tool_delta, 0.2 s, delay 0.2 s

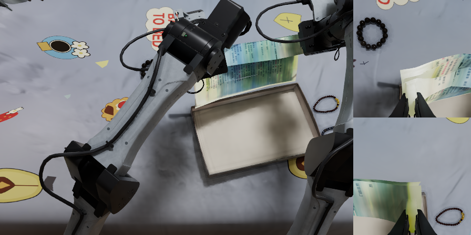R 297 634 483, -9 91 40, 98 0 21, 8. L 46 632 425, 0 86 51, 97 -12 20, 8. Camera 873, 0 91 43, 100 0 0

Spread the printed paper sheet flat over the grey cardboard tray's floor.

R501511505502499500492 L495505516504502499492
